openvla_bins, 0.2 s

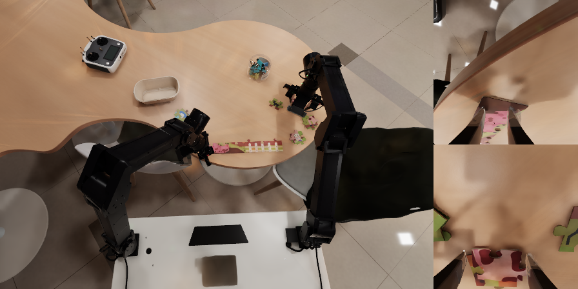R 343 -166 920, 1 39 92, -84 -50 22, 59. L -31 17 850, 33 25 91, -36 -85 37, 23. Camera 805, -1 -39 -92

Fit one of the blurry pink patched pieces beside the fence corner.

128 129 129 128 128 128 174 128 128 128 128 128 128 65
